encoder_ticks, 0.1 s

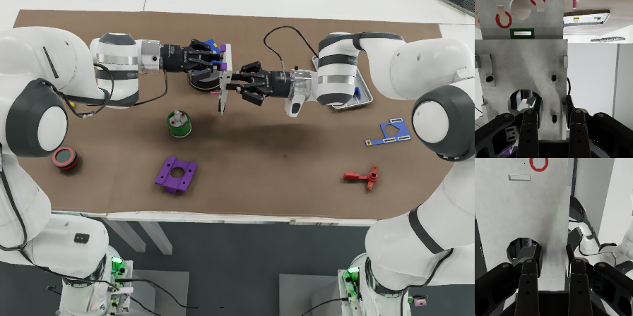R joints -10 18 31 -128 102 100 31, 453 32 220, -8 99 13, -100 -8 -1, 30. L joints -7 7 -10 -129 -96 109 -44, 517 56 223, 7 -99 -14, 100 7 0, 30. Camera -181 9 1031, 44 0 -90, 3 -100 2
1929,2253,2404,586,3212,3189,2400,30,1971,2128,1933,584,954,3284,1546,30

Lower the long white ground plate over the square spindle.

1929,2250,2403,582,3219,3190,2397,42,1972,2128,1932,584,954,3283,1541,0
